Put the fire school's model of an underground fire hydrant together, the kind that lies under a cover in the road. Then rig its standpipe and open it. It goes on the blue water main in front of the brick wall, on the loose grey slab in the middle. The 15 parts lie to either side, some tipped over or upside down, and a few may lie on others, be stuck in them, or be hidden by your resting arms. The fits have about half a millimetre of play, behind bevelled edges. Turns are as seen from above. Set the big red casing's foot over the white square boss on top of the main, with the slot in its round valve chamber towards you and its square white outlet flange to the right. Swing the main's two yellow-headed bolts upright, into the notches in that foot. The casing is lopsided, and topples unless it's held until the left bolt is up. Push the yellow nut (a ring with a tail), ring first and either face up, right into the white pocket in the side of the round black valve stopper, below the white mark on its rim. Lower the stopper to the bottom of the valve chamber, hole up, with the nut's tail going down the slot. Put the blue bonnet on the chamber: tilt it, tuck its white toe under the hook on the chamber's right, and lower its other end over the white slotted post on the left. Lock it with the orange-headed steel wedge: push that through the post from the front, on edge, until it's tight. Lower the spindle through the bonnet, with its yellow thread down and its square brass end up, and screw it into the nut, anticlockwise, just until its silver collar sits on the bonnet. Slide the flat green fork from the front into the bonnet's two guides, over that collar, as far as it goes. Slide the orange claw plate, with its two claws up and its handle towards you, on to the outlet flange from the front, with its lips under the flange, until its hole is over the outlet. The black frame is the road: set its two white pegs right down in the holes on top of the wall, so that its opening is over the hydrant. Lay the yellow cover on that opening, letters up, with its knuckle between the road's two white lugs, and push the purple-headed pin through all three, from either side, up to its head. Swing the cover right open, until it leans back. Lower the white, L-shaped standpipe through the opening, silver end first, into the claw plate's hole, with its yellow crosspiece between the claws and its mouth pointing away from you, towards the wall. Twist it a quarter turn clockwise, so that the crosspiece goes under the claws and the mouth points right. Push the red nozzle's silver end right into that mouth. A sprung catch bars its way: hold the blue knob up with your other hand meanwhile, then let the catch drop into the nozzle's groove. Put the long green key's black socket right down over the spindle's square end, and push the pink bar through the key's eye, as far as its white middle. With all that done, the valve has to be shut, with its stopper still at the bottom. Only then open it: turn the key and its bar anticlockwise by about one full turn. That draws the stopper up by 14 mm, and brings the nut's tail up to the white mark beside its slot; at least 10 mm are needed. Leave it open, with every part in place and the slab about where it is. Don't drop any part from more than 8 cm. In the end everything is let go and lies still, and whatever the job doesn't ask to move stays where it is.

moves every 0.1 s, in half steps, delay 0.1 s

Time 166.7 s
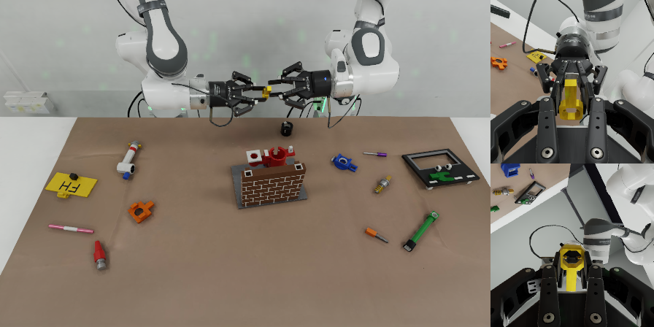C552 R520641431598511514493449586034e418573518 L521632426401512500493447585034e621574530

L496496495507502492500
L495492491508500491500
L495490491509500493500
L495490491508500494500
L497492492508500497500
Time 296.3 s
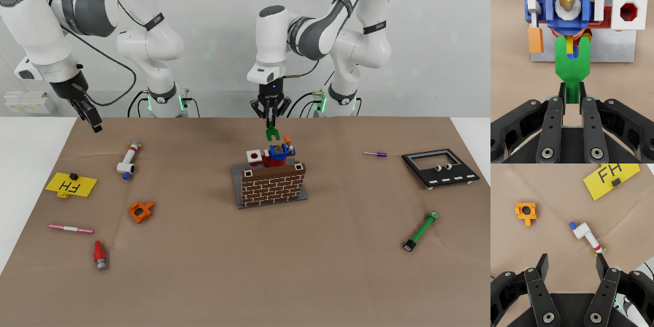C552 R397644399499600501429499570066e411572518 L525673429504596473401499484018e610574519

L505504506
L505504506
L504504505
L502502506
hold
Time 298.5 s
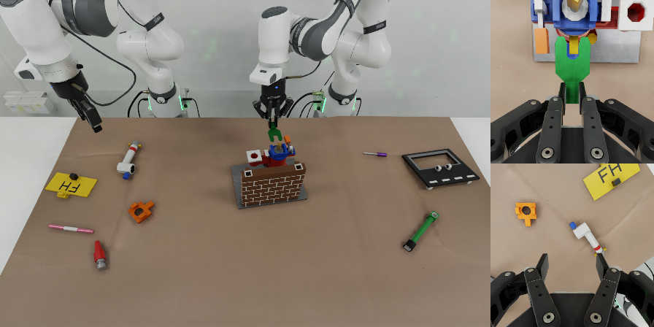C552 R397644399499600501429499570066e411572518 L527674429504596474401500483018e611573520

L492502483
L492502483
L492502483
L492502483
L493502485
L494504487
L494504487
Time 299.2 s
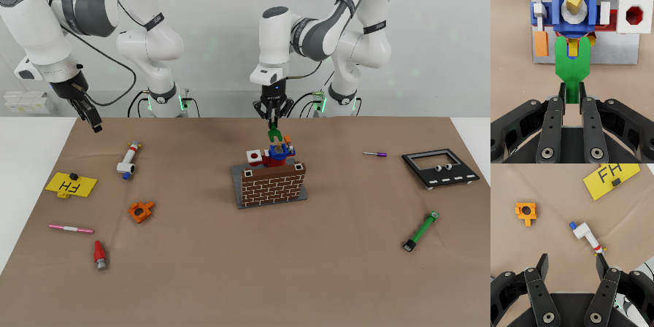C552 R397644399499600501429499570066e411572518 L527674428504596474401499484018e611574520

L494504489
L495504491
L496502495
hold
hold
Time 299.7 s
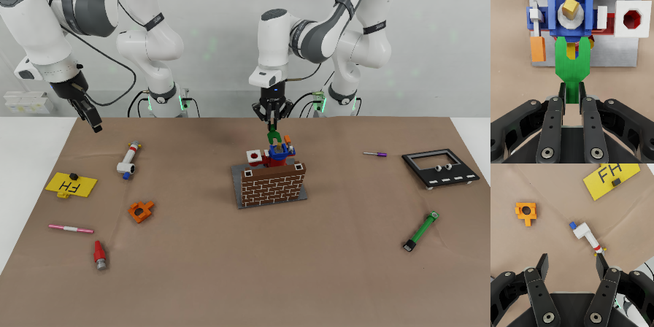C552 R397644399499600501429499570066e411572518 L527674426504596474401500484018e610574518

hold
L502498503
L502498503
L502498503
L502498503
L502498503
L502498503
L502498503
L502498503
L502498503
L502498503
L502498506
L502496506
L502496506
L504496505
L504496505
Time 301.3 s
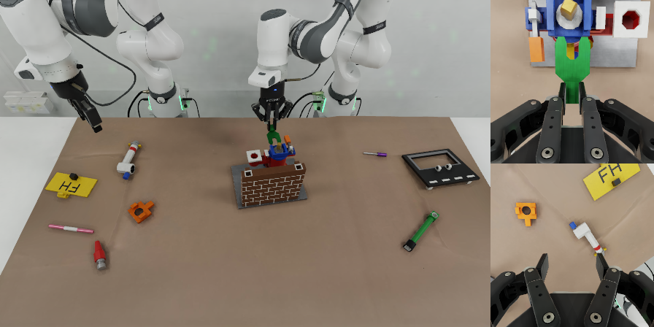C552 R397644399499600501429499570066e411572518 L526674426504596473401500484018e610574518

L504496505
L504496505
L505498503
L505500503
L504502502
L502502503
L502504503
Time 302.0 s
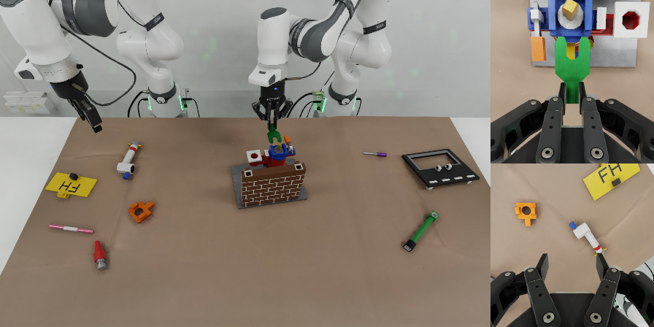C552 R397644399499600501429499570066e411572518 L527674426504596473401500484018e610574518

L502502503
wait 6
L499502496
L498502491
L498502488
L497502487
L496502485
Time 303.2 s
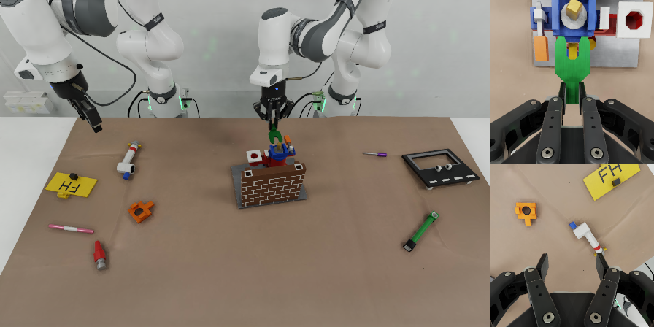C552 R397644399499600501429499570066e411572518 L528674426505596473401500483018e610574518

L496502482
L495506481
L495510478
L494510477
L493510475
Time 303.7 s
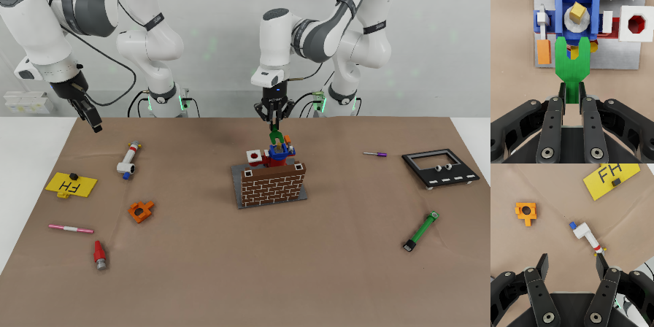C552 R397644399499600501429499570066e411572518 L528674425505596473402500482018e611574518

L492502473
L490494472
L489494470
L488496469
L489500470
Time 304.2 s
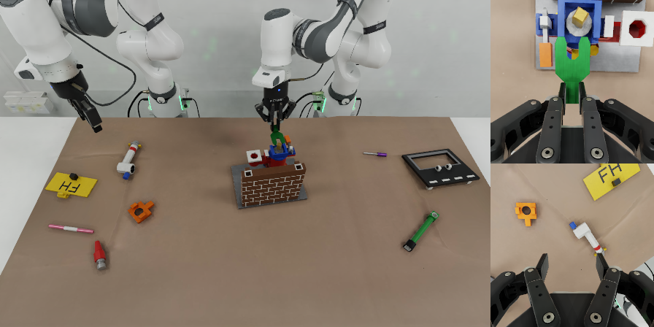C552 R397644399499600501429499570066e411572518 L529673424505596473402500482018e611573518

L489506470
L489506470
L489506470
L489506470
L489506470
L489506470
L490504472
L490504472
L492502473
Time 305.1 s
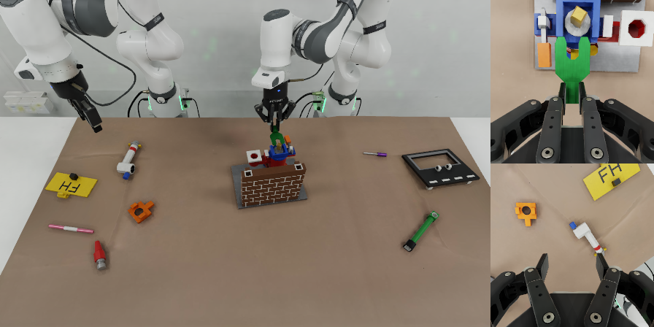C552 R397644399499600501429499570066e411572518 L529674424505596474402500482018e610574518

L492502473
L493502478497504500490
L494502482
L492502486496504501490
L493504491496504501490
L492504496496504501490
L493504501496504501490
L494504505494504499490
L496504511494504499490
L495504517
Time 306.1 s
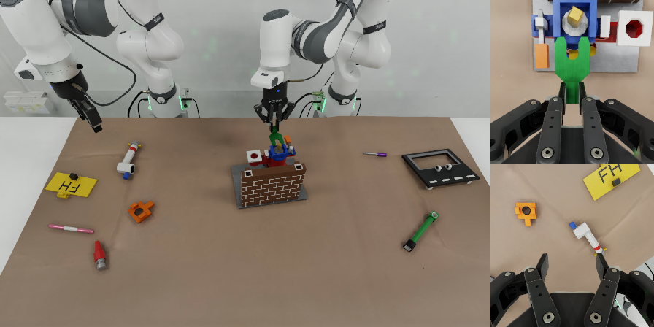C552 R397644399499600501429499570066e411572518 L528674424504596472401500484018e610574518

L496502518
L495502517
L494502515
L496502514
L497502512
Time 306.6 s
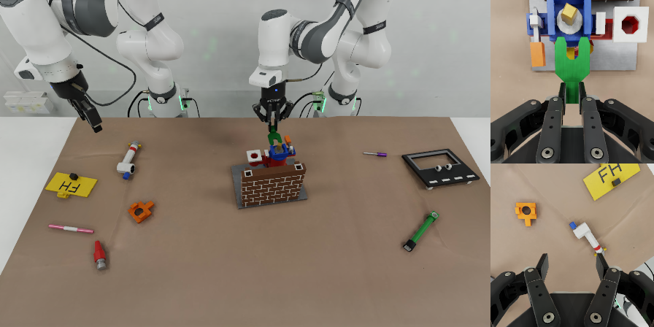C552 R397644399499600501429499570066e411572518 L527674425504596471401500486018e610574518

L499502511
L499502511
L500502510
L503500508
L505498503
L506496501
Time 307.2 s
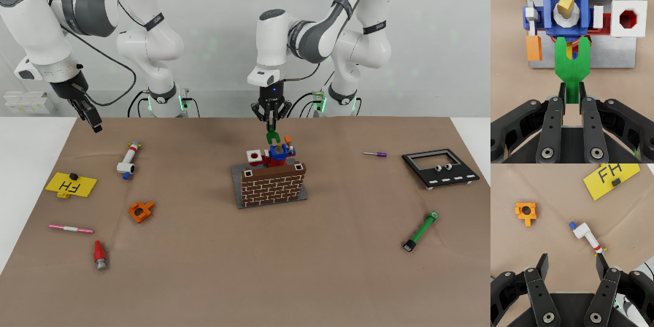C552 R397644399499600501429499570066e411572518 L526675426504596471401500485018e610574518

L507496499
L506496501
L503498500
hold
hold
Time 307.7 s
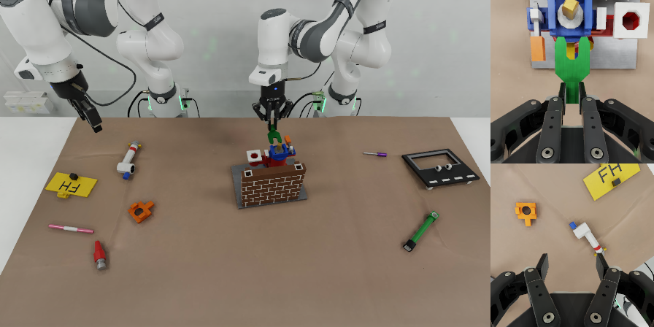C552 R397644399499600501429499570066e411572518 L527674426504595470401499485018e610574519

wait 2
L498500497498500501490
L497500492
L498502491
L500502490
L498502488
L500502487
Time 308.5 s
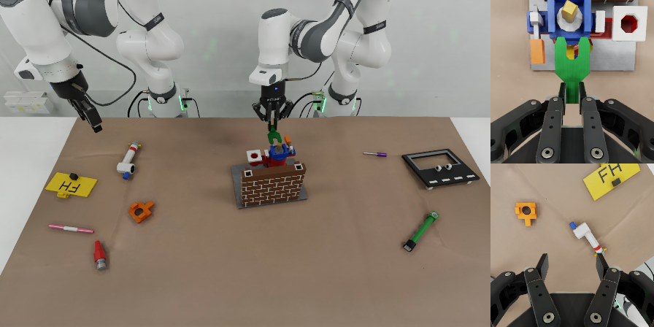C552 R397644399499600501429499570066e411572518 L527674425503595469401499485018e610574519

L497506487
L497508487
L496508485
L498508484
L498504484
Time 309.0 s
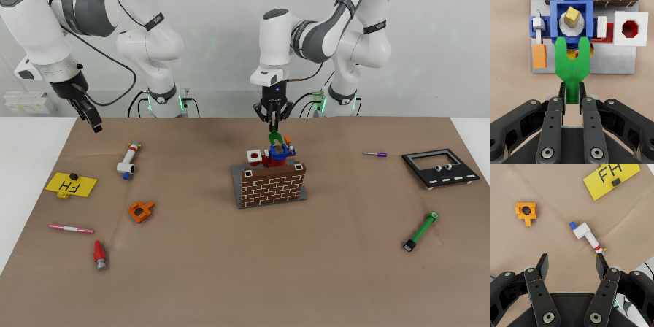C552 R397644399499600501429499570066e411572518 L528674424503595469401498484018e610574519

L496500482
L496498482
L498498481
L498500478
L500504474
L500510472
L500508472
L501506469
L501506469
L501506469
L501506469
L501506469
L501506469
L501506469
L501506469
L501506469
L499504483503502500490
L499504496
L499506498
L498508501
L497510500
L497512500
L497512500
L497512500
L499512498
L498510497
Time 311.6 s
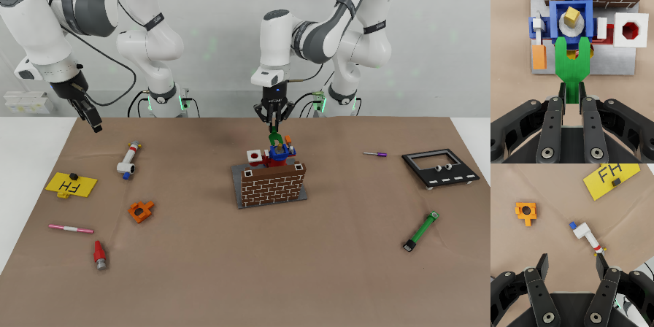C552 R397644399499600501429499570066e411572518 L528674424503595468401498484018e610574519

L498510494
L497508492
L496504488
L494502489
L494500489
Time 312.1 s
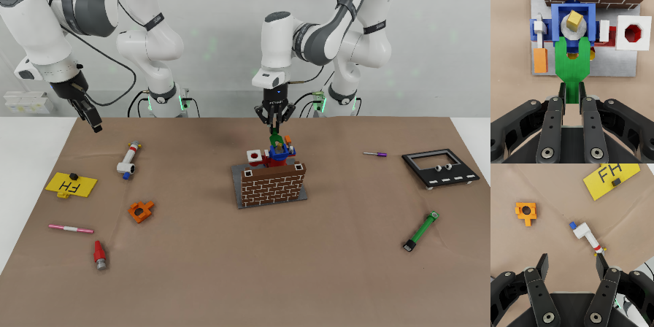C552 R397644399499600501429499570066e411572518 L528675423503595469401498484018e610574519

L494500487
L495502484
L495504481
L495504478
L496504475
L497502474
L499500473
L499500473
L499500473
L497500474
L497500474
L497500474
L497500474
L497500474
L497500474
L495498481503504500490
L493498488
L490498487504502502490
L490496487
L489496486
L489494483
L492498481
L493500478504504502490
L496500475504506502490
L496500472504508502490
L495498471504506502490
L492494471
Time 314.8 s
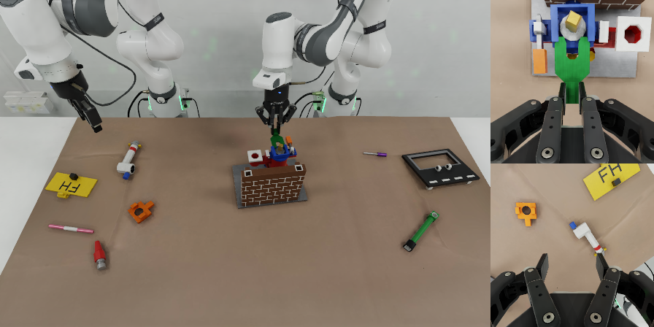C552 R397644399499600501429499570066e411572518 L529675422503595469401498486018e610574518

L491494469502500503490
L490494467502498503490
L488498466502496503490
L489502463502494503490
L490500465502498503490
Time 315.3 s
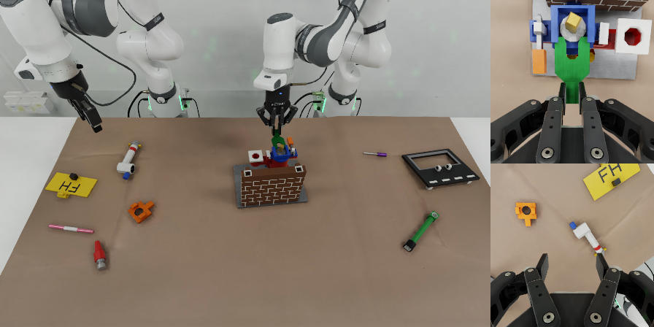C552 R397644399499600501429499570066e411572518 L530675421503595469401499486018e610574518

L488498466
L488498469
L489498470
L488500472
L488500472
L488500472
L488500472
L488498472
L488498472
L491500479501502502490
L494500487
L498500494500504500490
L502500499499506498490
L503500500500508497490
L503500500500512497490
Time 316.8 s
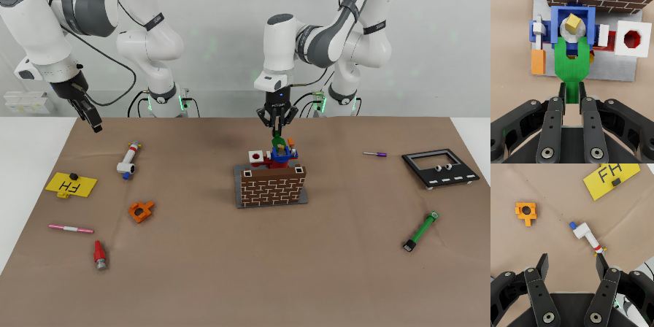C552 R397644399499600501429499570066e411572518 L530675420503595469401499485018e610574517

L504500502500514497490
L506500501500514497490
L504500499500510497490
L505500496500508497490
L503500495500508497490
